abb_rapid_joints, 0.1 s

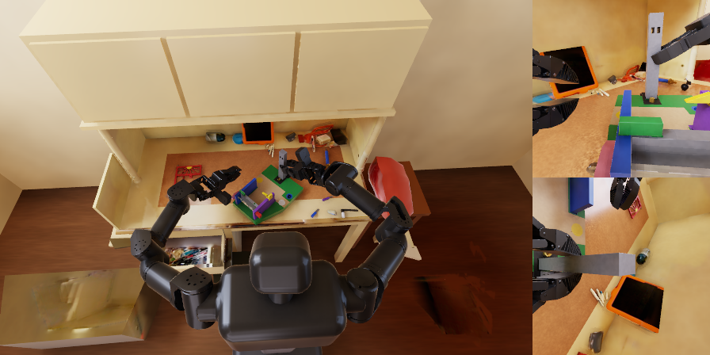R joints 113 -135 -114 -93 -70 36 3, 634 -76 144, 62 60 -51, 70 -71 0, 22. L joints -56 49 -60 -75 -27 -26 -11, 635 147 115, 64 -69 -34, -24 25 -94, 21. Camera -165 36 1249, 55 -2 -83, -5 -100 -1
T_ROB_R: MoveAbsJ [112.6,-135.0,-114.3,-93.2,-70.1,35.9,2.7], vmax, fine, tool0;
T_ROB_R: g_MoveTo 21.9;
T_ROB_L: MoveAbsJ [-55.5,49.3,-60.0,-75.0,-27.4,-26.1,-11.5], vmax, fine, tool0;
T_ROB_L: g_MoveTo 21.2;

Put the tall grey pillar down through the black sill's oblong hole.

T_ROB_R: MoveAbsJ [113.0,-135.2,-114.1,-92.8,-69.7,35.4,2.9], vmax, fine, tool0;
T_ROB_R: g_MoveTo 0.0;
T_ROB_L: g_MoveTo 22.3;
